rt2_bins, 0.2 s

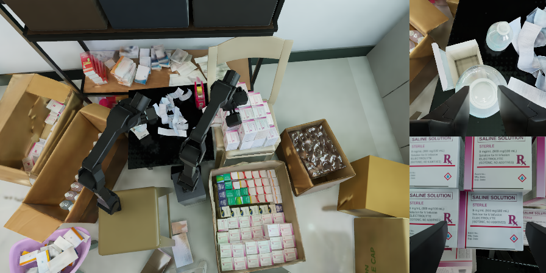R 237 -467 617, -2 -35 -94, -100 5 0, 61. L 297 -43 648, 41 5 -91, 8 -100 -2, 19. Camera -170 -222 1656, 30 -8 -95, -27 -96 0

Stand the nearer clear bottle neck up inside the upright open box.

0 128 128 128 128 128 128 77 136 131 128 128 128 128 218
